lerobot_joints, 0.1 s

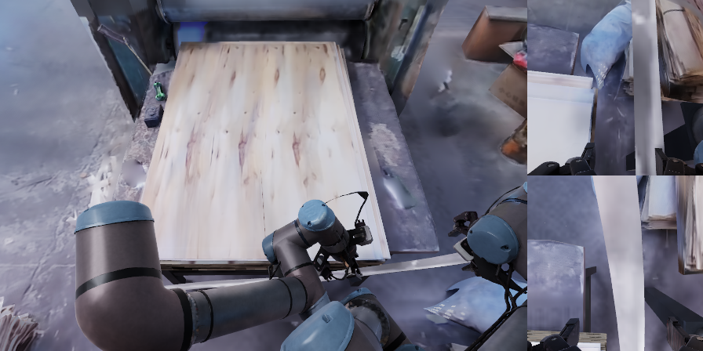R joints 32 -118 121 -93 -90 -147, 268 -508 260, 0 1 -100, -100 1 0, 88. L joints 20 -71 109 -156 -108 -166, 268 -265 147, -14 -51 -85, -99 1 16, 60. Camera 8 6 1016, 56 1 -83, -1 -100 -1
{"right_j1.pos": 32.0, "right_j2.pos": -118.0, "right_j3.pos": 120.5, "right_j4.pos": -92.7, "right_j5.pos": -90.3, "right_j6.pos": -147.0, "right_grip.pos": 100, "left_j1.pos": 20.0, "left_j2.pos": -70.9, "left_j3.pos": 109.3, "left_j4.pos": -156.0, "left_j5.pos": -108.1, "left_j6.pos": -166.2, "left_grip.pos": 69}

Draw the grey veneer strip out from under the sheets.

{"right_j1.pos": 30.5, "right_j2.pos": -116.7, "right_j3.pos": 119.1, "right_j4.pos": -90.0, "right_j5.pos": -88.8, "right_j6.pos": -148.4, "right_grip.pos": 100, "left_j1.pos": 20.3, "left_j2.pos": -76.1, "left_j3.pos": 106.8, "left_j4.pos": -141.4, "left_j5.pos": -106.3, "left_j6.pos": -165.6, "left_grip.pos": 23}
